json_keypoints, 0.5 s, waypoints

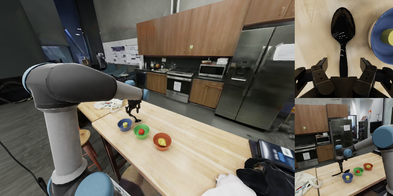R 522 228 64, -1 0 -100, -91 41 0, 66. Camera -36 -260 576, 77 46 -44, 50 -87 -5
{"arm": {"points": [523.0, 228.0, 184.1, 561.5, 210.1, 64.0, 483.2, 245.1, 64.3]}}

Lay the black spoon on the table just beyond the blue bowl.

{"arm": {"points": [524.1, 229.1, 218.1, 572.1, 207.4, 98.2, 476.1, 249.9, 98.1]}}
